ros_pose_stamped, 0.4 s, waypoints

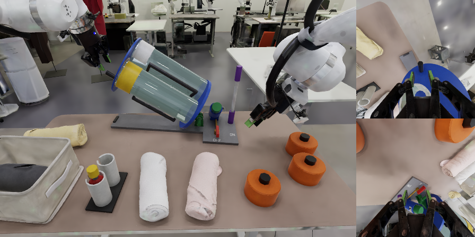R 519 -314 118, 6 50 -86, -59 71 37, 60. L 705 266 295, 39 -11 -92, 85 -35 40, 46. Camera -94 -39 568, 82 1 -57, 0 -100 -2
right_pose: {position: {x: 0.5186, y: -0.3145, z: 0.1176}, orientation: {x: -0.295, y: 0.919, z: 0.237, w: 0.107}}
right_gripper: {position: 0.0595}
left_pose: {position: {x: 0.7045, y: 0.2662, z: 0.2951}, orientation: {x: 0.812, y: 0.547, z: 0.132, w: 0.157}}
left_gripper: {position: 0.0455}

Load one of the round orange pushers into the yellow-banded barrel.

right_pose: {position: {x: 0.5058, y: -0.3995, z: 0.1219}, orientation: {x: -0.488, y: 0.859, z: 0.142, w: 0.065}}
left_pose: {position: {x: 0.7041, y: 0.2665, z: 0.2952}, orientation: {x: 0.812, y: 0.547, z: 0.131, w: 0.157}}
left_gripper: {position: 0.0460}
